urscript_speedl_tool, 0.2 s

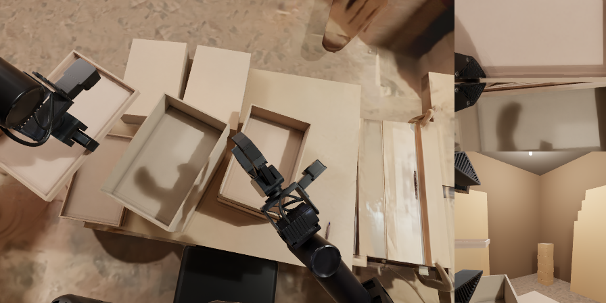R 10 621 225, -61 -4 79, 0 100 5, 103. L -344 662 217, -1 100 0, 84 1 -55, 6. Camera 1096, 0 96 29, 100 0 0

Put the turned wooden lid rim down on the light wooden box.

speedl(in_tool([-0.043, 0.046, 0.009, -0.15, -0.08, 0.12]), a=5) # right
rq_move(0) # right
speedl(in_tool([0.000, 0.000, 0.000, 0.00, 0.00, 0.00]), a=5) # left
rq_move(255) # left
